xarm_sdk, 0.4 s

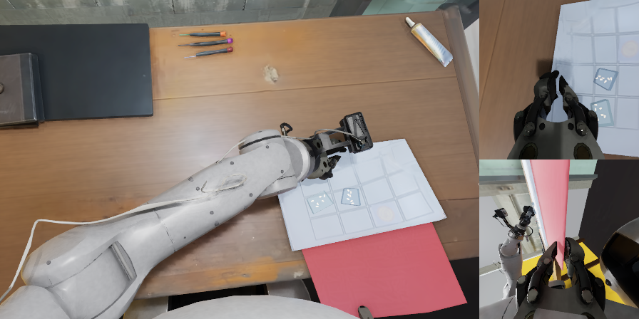R 7 -277 3, 91 0 -41, -41 0 -91, 12. L 328 -253 28, 16 -71 -69, -98 -22 -1, 0. Camera 188 17 788, 19 -9 -98, -8 -99 8
right.set_servo_cartesian([6.9, -277.3, 3.2, -114.4, 0.1, -89.8])
right.set_gripper_position(83)
left.set_servo_cartesian([327.7, -253.4, 28.3, -179.5, -46.7, -77.8])
left.set_gripper_position(0)

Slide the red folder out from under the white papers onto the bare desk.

right.set_servo_cartesian([-20.2, -279.0, 1.1, -117.5, 0.0, -89.8])
right.set_gripper_position(0)
left.set_servo_cartesian([328.1, -247.8, 21.6, -179.4, -45.8, -77.6])
